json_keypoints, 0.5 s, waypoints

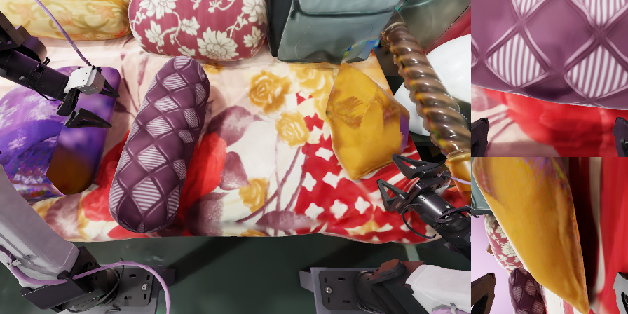R 258 -385 162, 89 29 -35, -34 -9 -94, 89. L 391 323 242, 5 -62 -78, -100 -5 -2, 90. Camera 55 -3 648, 45 1 -90, 1 -100 -1
{"right": {"points": [151.1, -420.0, 204.7, 276.4, -380.2, 213.4, 239.4, -389.9, 111.5]}, "left": {"points": [385.4, 398.0, 335.7, 336.5, 320.7, 240.7, 445.9, 325.8, 243.3]}}

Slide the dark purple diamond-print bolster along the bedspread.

{"right": {"points": [151.8, -422.8, 204.4, 278.1, -385.0, 209.6, 238.0, -396.0, 108.2]}, "left": {"points": [389.2, 398.5, 254.5, 334.6, 320.5, 163.3, 444.1, 323.0, 161.3]}}
